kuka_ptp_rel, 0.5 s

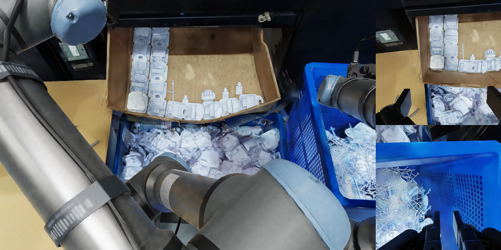R joints -109 -91 -132 -19 99 -101, 448 -469 182, 48 0 -88, 87 -11 48, 17. L joints -44 -53 -109 -84 70 40, 374 281 485, 52 3 -86, 1 -100 -3, 88. Camera -146 22 856, 55 5 -83, 5 -100 -3

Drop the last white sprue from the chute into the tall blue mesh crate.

R: PTP_REL {A1 19.42, A2 12.82, A3 -1.63, A4 -10.15, A5 -9.22, A6 17.13}
R: GRIP(16.7)
